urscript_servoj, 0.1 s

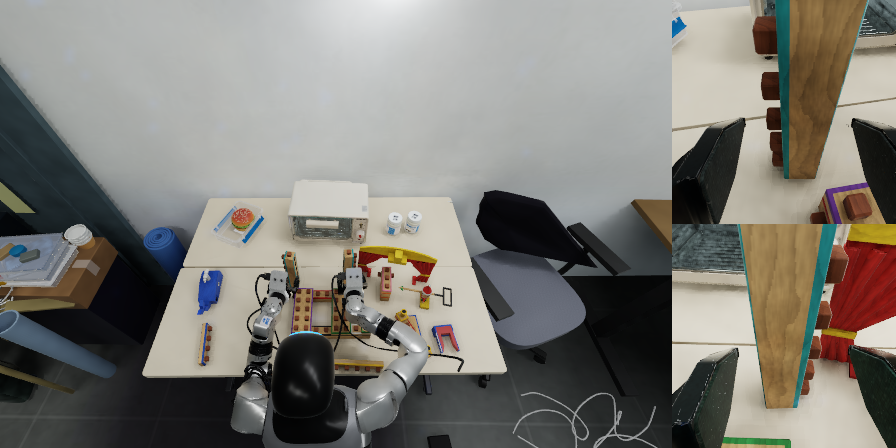R joints -65 -52 61 -5 85 4 -51, 416 -110 109, 94 4 -34, 4 -100 0, 60. L joints -43 14 1 -16 -18 65 9, 413 101 107, 92 -19 -34, -20 -98 0, 60. Camera -111 -44 1030, 63 -2 -78, -2 -100 1
servoj([-1.1286, -0.8999, 1.0596, -0.0934, 1.4848, 0.0776, -0.8909]) # right
rq_move(68) # right
servoj([-0.7475, 0.2501, 0.0231, -0.2795, -0.3210, 1.1288, 0.1589]) # left
rq_move(68) # left

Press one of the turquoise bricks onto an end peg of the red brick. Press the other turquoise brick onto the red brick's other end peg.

servoj([-1.1323, -0.8699, 1.0670, -0.0336, 1.4695, 0.0686, -0.8652]) # right
rq_move(69) # right
servoj([-0.7563, 0.2528, 0.0099, -0.2201, -0.3106, 1.0748, 0.1506]) # left
rq_move(69) # left
